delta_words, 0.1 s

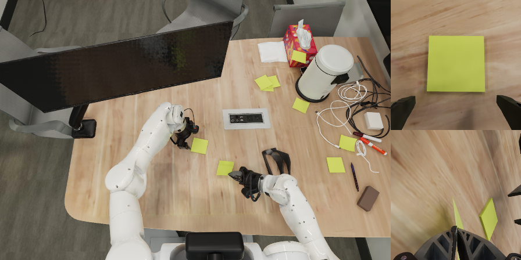R 181 1103 286, -71 60 37, -44 -79 43, 0. L -11 1106 452, 32 94 -7, -21 0 -98, 79. Camera 1164, 1 91 42, 100 -1 0

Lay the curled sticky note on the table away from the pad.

R right 2 down 14 near 5 tipaway 0 L left 4 up 10 away 2 tipaway 1 open 1
